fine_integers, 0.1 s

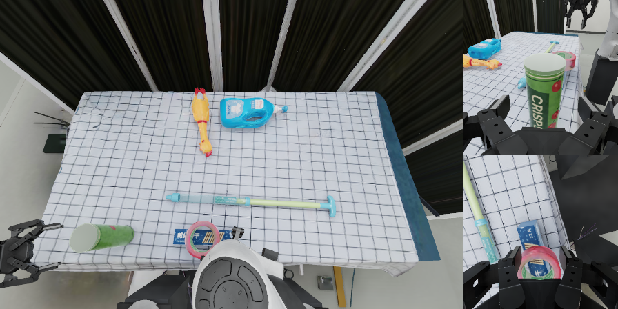R 226 -18 210, 0 0 -100, -96 26 0, 50. L 240 437 190, 24 -91 -34, -97 -26 0, 85. Camera 286 -14 753, 36 0 -93, 2 -100 1
22586,-1780,20959,19070,-24948,43,4962,23976,43703,18951,16794,-12912,11851,8494

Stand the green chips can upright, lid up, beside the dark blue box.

done
